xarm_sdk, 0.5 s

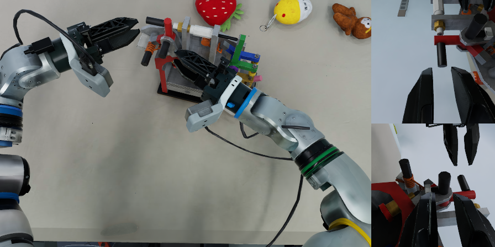R 374 -33 207, 56 82 10, -4 -9 99, 21. L 404 44 251, 45 -89 0, 0 0 -100, 19. Camera 80 -42 663, 36 0 -93, 0 -100 0
right.set_servo_cartesian([373.6, -33.0, 207.2, 84.4, -1.3, 145.5])
right.set_gripper_position(217)
left.set_servo_cartesian([404.3, 44.4, 250.5, -90.1, -0.1, -153.4])
left.set_gripper_position(195)

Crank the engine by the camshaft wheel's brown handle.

right.set_servo_cartesian([367.5, -38.8, 207.8, 83.9, -1.5, 146.4])
left.set_gripper_position(179)
